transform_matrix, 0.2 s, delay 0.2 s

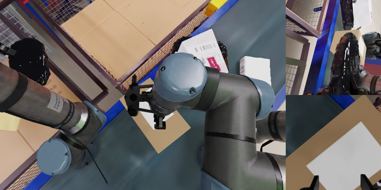R 170 -33 621, 0 5 -100, 100 1 0, 67. L 346 492 682, -23 -83 -51, -17 -48 86, 27. Camera 75 -1 1147, 27 4 -96, 5 -100 -2
right matrix: -0.013 1.000 -0.002 0.170 0.999 0.013 0.053 -0.033 0.053 -0.002 -0.999 0.621; gripper: 0.067
left matrix: 0.960 -0.166 -0.227 0.346 -0.280 -0.483 -0.830 0.492 0.029 0.860 -0.510 0.682; gripper: 0.027

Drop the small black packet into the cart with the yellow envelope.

right matrix: -0.014 1.000 -0.002 0.170 0.999 0.014 0.052 -0.033 0.052 -0.002 -0.999 0.621; gripper: 0.066
left matrix: 0.976 -0.124 -0.179 0.285 -0.218 -0.551 -0.806 0.667 0.002 0.825 -0.565 0.680; gripper: 0.000
